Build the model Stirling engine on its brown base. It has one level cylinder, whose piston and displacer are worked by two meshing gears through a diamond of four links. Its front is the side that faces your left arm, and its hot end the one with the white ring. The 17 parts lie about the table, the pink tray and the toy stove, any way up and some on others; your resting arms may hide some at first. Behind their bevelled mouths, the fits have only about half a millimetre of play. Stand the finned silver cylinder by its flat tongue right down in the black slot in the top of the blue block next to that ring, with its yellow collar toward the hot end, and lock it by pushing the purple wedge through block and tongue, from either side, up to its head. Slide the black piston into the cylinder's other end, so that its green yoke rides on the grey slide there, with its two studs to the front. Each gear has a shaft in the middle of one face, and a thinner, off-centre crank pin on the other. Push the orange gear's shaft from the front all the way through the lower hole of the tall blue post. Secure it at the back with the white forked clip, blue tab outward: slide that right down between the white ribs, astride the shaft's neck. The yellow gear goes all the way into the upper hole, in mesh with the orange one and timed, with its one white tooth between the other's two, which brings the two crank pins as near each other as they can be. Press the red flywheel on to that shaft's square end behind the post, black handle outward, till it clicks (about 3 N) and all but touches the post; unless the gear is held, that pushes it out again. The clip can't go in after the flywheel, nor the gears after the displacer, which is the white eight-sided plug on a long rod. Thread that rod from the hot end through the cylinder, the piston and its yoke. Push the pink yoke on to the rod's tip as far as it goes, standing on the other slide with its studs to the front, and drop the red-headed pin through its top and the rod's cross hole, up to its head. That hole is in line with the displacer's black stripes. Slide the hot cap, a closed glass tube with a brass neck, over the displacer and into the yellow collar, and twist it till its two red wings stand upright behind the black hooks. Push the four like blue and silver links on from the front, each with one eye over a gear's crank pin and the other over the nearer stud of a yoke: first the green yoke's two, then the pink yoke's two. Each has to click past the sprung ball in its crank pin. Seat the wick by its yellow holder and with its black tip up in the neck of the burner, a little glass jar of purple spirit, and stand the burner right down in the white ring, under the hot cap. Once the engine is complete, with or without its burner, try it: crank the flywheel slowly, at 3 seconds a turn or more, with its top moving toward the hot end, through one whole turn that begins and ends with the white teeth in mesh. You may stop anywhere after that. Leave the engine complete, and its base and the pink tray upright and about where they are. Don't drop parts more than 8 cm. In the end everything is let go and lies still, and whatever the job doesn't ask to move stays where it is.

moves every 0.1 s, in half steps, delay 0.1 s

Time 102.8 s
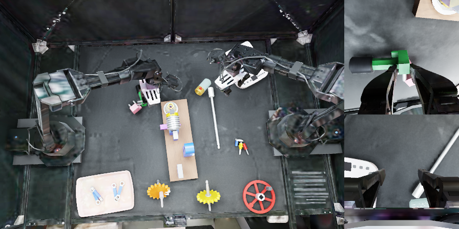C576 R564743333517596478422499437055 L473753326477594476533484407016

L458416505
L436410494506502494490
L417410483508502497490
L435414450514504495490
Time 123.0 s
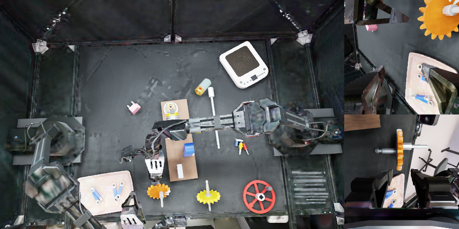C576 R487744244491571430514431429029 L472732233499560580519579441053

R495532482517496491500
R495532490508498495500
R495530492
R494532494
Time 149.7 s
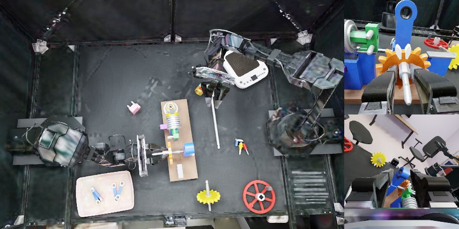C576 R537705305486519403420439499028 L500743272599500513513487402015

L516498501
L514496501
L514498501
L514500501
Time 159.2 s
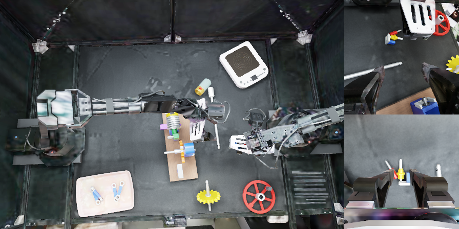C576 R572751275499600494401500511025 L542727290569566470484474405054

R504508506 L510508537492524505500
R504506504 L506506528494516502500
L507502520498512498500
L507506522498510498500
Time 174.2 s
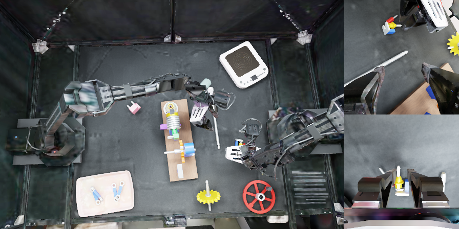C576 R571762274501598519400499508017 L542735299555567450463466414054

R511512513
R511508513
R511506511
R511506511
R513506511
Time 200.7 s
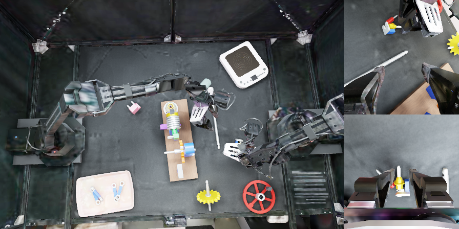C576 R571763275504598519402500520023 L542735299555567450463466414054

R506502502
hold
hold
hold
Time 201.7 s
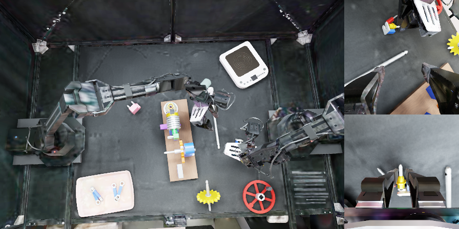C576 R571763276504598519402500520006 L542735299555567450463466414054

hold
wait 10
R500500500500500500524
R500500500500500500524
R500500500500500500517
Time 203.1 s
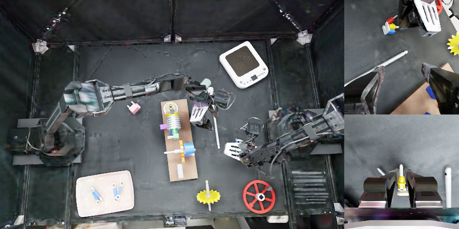C576 R571763276504598519402500520014 L542735299555567450463466414054

hold
hold
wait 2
R498478496
R499456492
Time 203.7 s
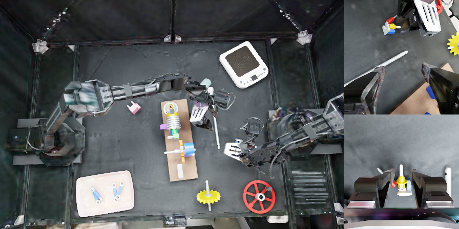C576 R572763276504598519402500520023 L542735299555567450463466414054

R493438486
R487432479
R489454483
R491474489
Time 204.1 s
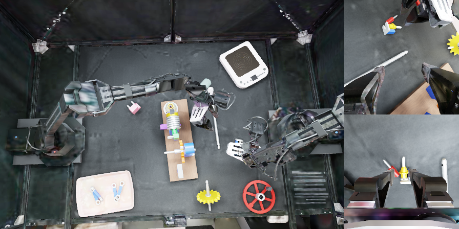C576 R572754275506598520402501521023 L542735299555567450463466414054

R491488491
R488492493
R488492493
R488492493
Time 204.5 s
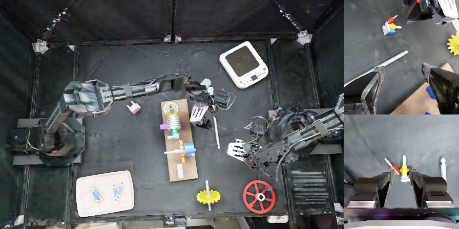C576 R572753275506598520402501521023 L542735299555567450463466414054

R492494493
R494496496
hold
hold
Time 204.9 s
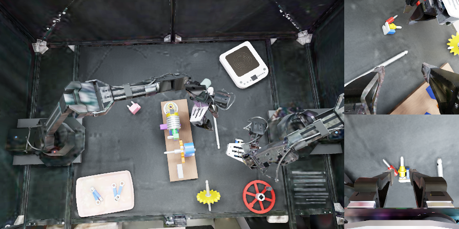C576 R571752274504598519402500521023 L542735299555567450463466414054

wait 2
R500518504500500500494
R500532506500500500494
R503534510
R509536513
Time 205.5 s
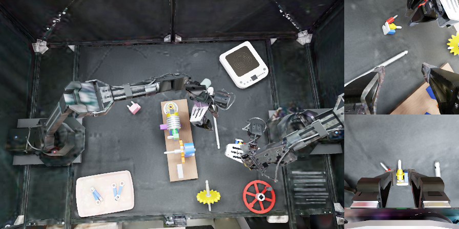C576 R570754273503598518402499520019 L542735299555567450463466414054

R509532515
R509532517
R509528517
R509526515
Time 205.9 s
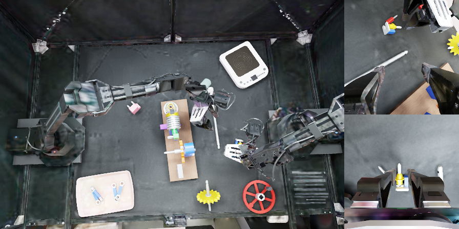C576 R570758274503598518402499519018 L542735299555567450463466414054

R509524515
R511524515
R511522513
R511516513
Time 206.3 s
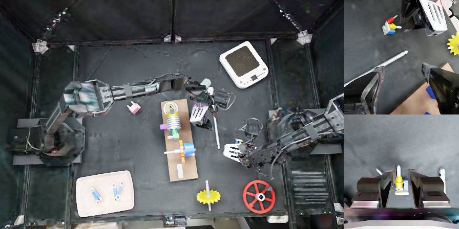C576 R570761275503598518402499518018 L542735299555567450463466414054

R511512513
R509510511
R509508511
R511508513
R511508511
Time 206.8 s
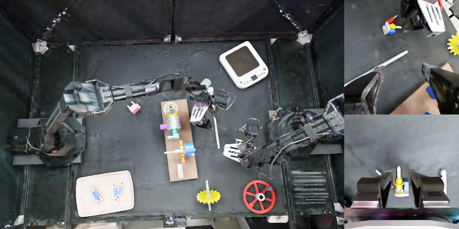C576 R570762275503598518402499518018 L542735299555567450463466414054

R507506509
R504502504
R504502502
hold
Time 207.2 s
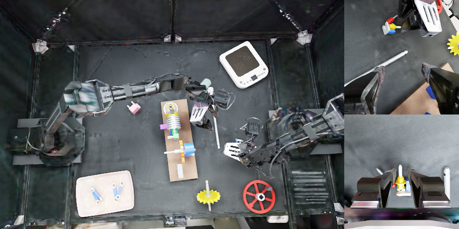C576 R571763276504598519402500520018 L542735299555567450463466414054

hold
hold
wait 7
R500500500500500500482
R498498500500500500482
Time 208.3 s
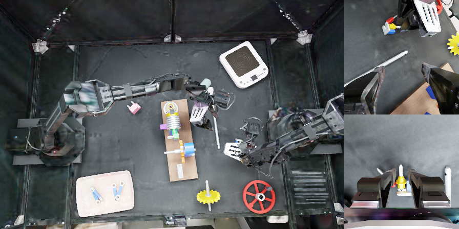C576 R571763276504598519402500520012 L542735299555567450463466414054

R500500500500500500494
hold
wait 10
R498500500500500500518
R500500500500500500518
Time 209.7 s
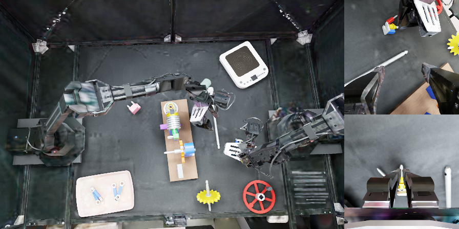C576 R571763276504598519402500520003 L542735299555567450463466414054

R500500500500500500513
hold
hold
hold
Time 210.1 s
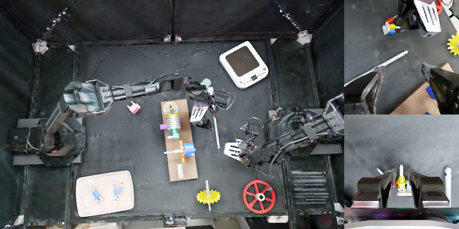C576 R571763276504598519402500520018 L542735299555567450463466414054

hold
R498478496
R497454492
R493436486
R489432481
R489454483
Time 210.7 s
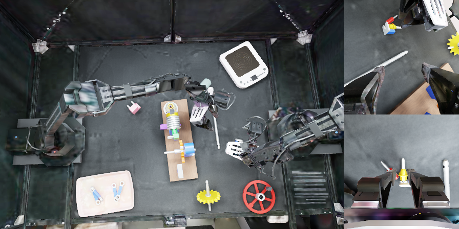C576 R572756276506598520402501522018 L542735299555567450463466414054

R491476489
R491488491
R491490491
R491490491
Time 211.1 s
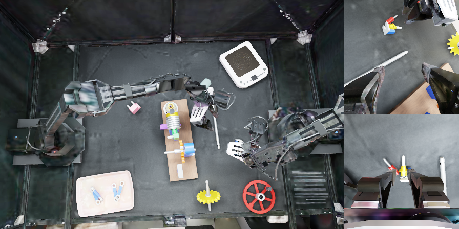C576 R572753275506598520402501522018 L542735299555567450463466414054

R494494494
R496496498
hold
hold
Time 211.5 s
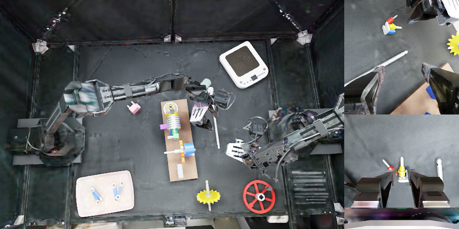C576 R571752274505598519402500521018 L542735299555567450463466414054

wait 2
R500518504500500500506
R500532506500502500506
R503534510
R509536513
R509532515
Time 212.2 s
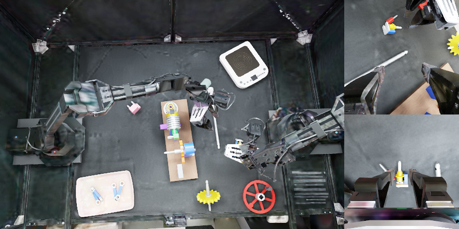C576 R570755274503598518402499519023 L542735299555567450463466414054

R511532515
R509528515
R509526515
R511524515
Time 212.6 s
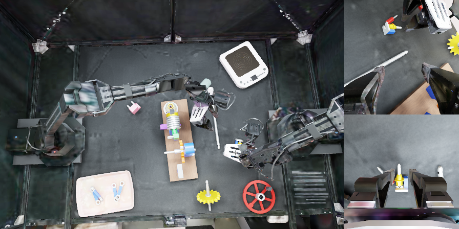C576 R570759274503598518402499519023 L542735299555567450463466414054

R511524515
R511522515504504498500
R511516513504504498500
R511512511
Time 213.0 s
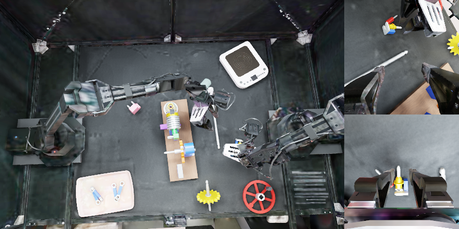C576 R570762275503598518402499520023 L542735299555567450463466414054

R511510509
R511508509
R511508509
R511508509
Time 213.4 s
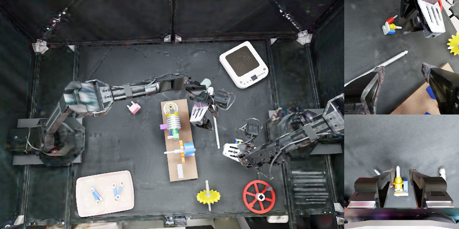C576 R570762275502598519402499520023 L542735299555567450463466414054

R510506507
R506504504
R504502502
hold
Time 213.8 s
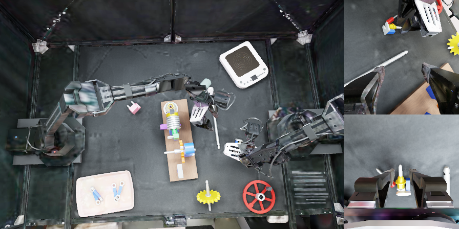C576 R571763276504598520402500521023 L542735299555567450463466414054

R500500500500500498477
R500500500500500500477
R500500500498502500489
hold
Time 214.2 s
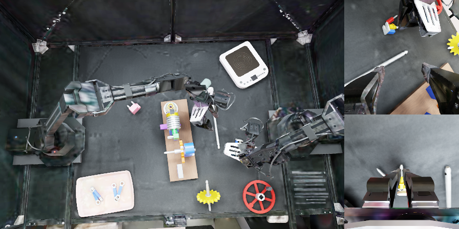C576 R571763276504598520402500521001 L542735299555567450463466414054

hold
hold
hold
hold
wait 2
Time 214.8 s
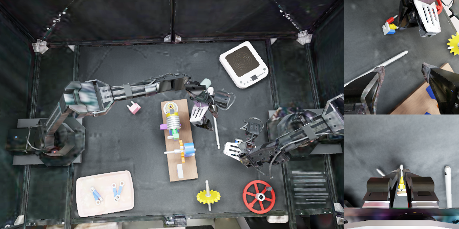C576 R571763276504598519402500522001 L542735299555567450463466414054

hold
R498500500500498500524
R498500500500498500524
R500500502502500500516
hold
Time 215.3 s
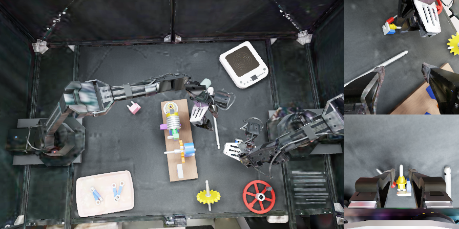C576 R571763276504598519402500521023 L542735299555567450463466414054

hold
hold
hold
R500478496
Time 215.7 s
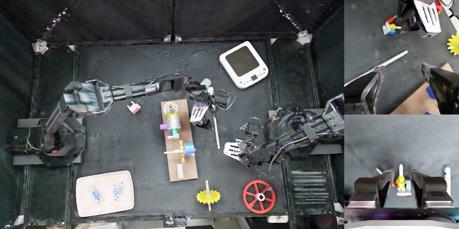C576 R571763276504598519402500521023 L542735299555567450463466414054

R499456490
R493438486
R489432481
R489452485
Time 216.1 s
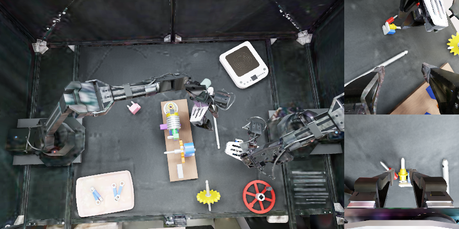C576 R572756276506598521403501522023 L542735299555567450463466414054

R493476488
R493490489
R493492489
R491492491
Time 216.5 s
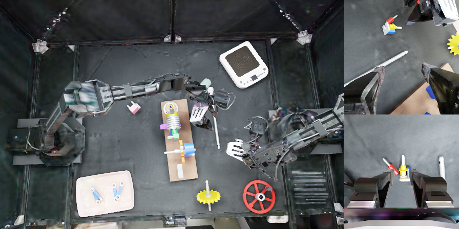C576 R572753275506598521403501523023 L542735299555567450463466414054

R491492491
R494496494
R496498498
R498498498
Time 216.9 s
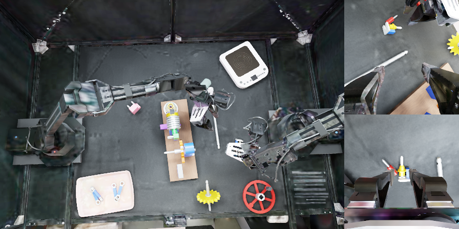C576 R571752275505598520402500522023 L542735299555567450463466414054

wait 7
R500518504
R500532506
R503534508
R509534513
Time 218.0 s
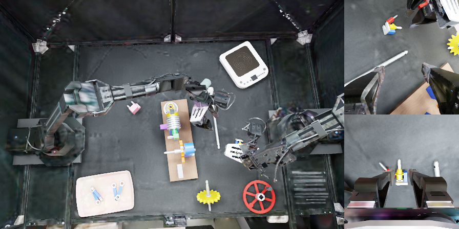C576 R569754274503598519402499520023 L542735299555567450463466414054

R509532515502504496500
R509530517502506496500
R509526515502506498500
R509526513
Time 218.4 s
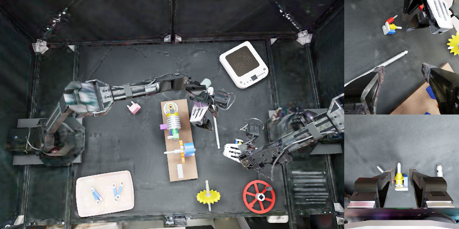C576 R569758274503598519402499520023 L542735299555567450463466414054

R509524513
R511524515502504496500
R511520513
R509514513
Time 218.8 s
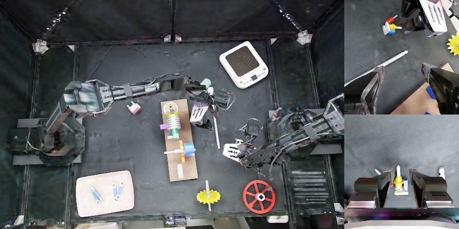C576 R569761275503598519402499521023 L542735299555567450463466414054

R511510513
R511508513
R511508511
R511508511
